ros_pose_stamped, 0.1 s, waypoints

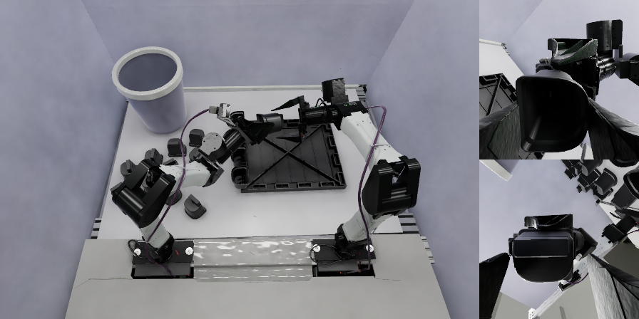R 351 -85 276, 21 86 -46, -70 -19 -69, 85. L 343 -43 287, 65 -71 27, -62 -30 72, 60. Camera -169 45 960, 49 0 -87, -2 -100 -1
right_pose: {position: {x: 0.3505, y: -0.0847, z: 0.2763}, orientation: {x: -0.764, y: 0.384, z: 0.114, w: 0.506}}
right_gripper: {position: 0.0854}
left_pose: {position: {x: 0.3434, y: -0.0425, z: 0.2867}, orientation: {x: 0.606, y: 0.006, z: 0.534, w: 0.590}}
left_gripper: {position: 0.0603}

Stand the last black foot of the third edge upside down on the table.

right_pose: {position: {x: 0.3547, y: -0.0707, z: 0.2723}, orientation: {x: -0.760, y: 0.378, z: 0.112, w: 0.517}}
right_gripper: {position: 0.0857}
left_pose: {position: {x: 0.3432, y: -0.0413, z: 0.2868}, orientation: {x: 0.606, y: 0.005, z: 0.531, w: 0.592}}
left_gripper: {position: 0.0193}
